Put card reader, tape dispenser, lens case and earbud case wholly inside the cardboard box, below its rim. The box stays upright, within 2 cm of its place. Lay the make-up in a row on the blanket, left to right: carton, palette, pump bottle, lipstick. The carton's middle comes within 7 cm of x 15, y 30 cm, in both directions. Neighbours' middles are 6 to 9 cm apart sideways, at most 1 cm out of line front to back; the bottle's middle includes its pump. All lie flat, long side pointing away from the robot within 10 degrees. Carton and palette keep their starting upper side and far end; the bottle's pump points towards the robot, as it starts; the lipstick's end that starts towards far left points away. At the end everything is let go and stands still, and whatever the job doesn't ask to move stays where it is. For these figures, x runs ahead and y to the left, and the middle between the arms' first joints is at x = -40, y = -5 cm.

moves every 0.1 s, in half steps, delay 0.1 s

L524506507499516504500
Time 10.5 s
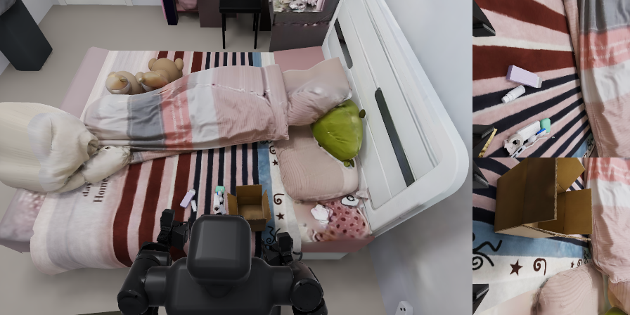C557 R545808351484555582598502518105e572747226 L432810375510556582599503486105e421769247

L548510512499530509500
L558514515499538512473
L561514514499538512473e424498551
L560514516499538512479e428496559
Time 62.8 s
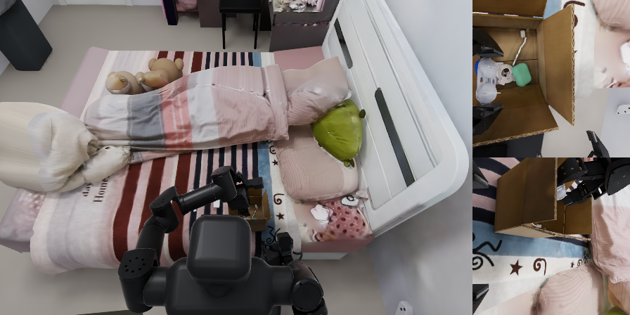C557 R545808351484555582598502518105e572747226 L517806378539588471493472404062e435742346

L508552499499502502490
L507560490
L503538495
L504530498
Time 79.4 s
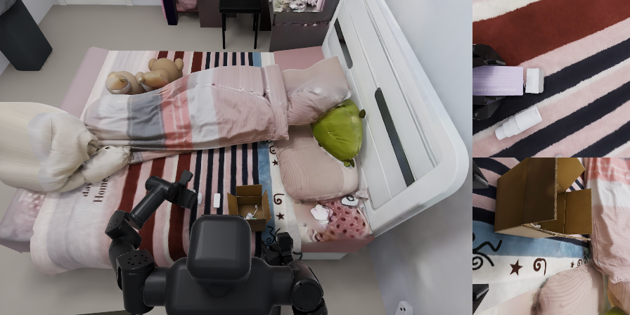C557 R545808351484555582598502518105e572747226 L435839407513595528590500457037e398750329

L500500500500500500492
L500482500
L500464500
L500438507
L500422507
L501448508
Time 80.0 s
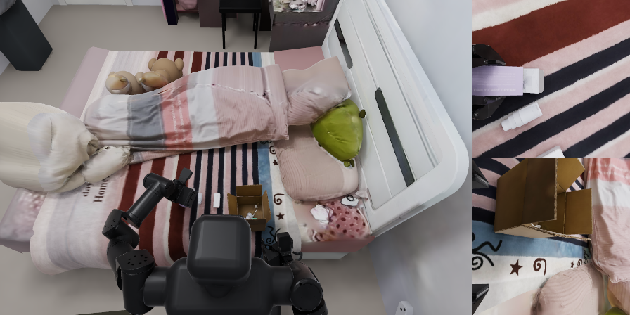C557 R545808351484555582598502518105e572747226 L435831406513595527591499457037e396748329

L501480506
hold
hold
hold
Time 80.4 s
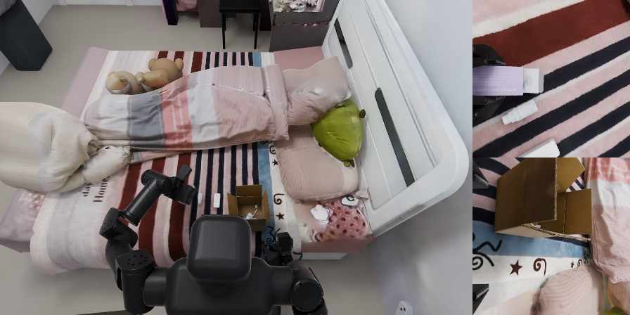C557 R545808351484555582598502518105e572747226 L435827407514595528590500457037e395747329

hold
L470498501500484500490
L440494501502468501490
L423496501500462500490
L426498501500464497490
L449500503501476498490
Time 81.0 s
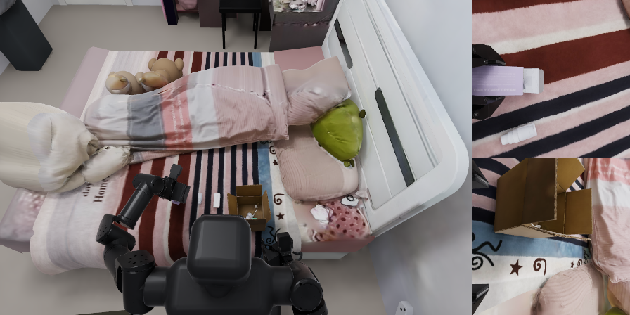C557 R545808351484555582598502518105e572747226 L424826407507595530597500477037e392749325

L454514502500478500490
L458524500500476500490
L457526499500478500490
L478528499498488499490
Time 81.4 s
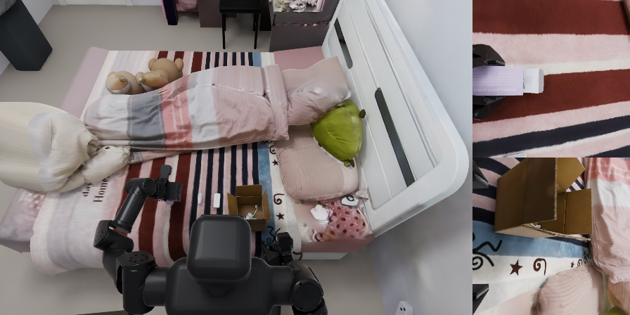C557 R545808351484555582598502518105e572747226 L414828408502595532600500493037e391750322

L490530500500492500490
L498528499500494500490
L500522497
L500518497
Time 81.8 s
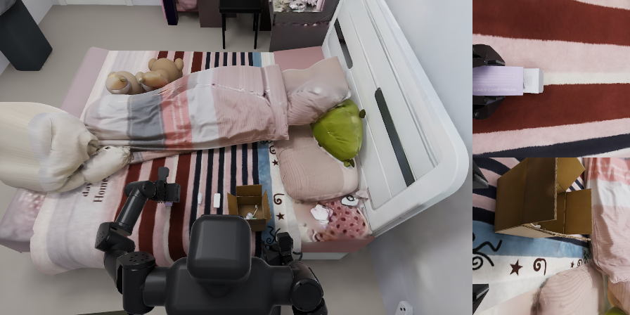C557 R545808351484555582598502518105e572747226 L412833408500595532600500499037e392752321

L501518498
L501518498
L501514498500498500490
L501514498
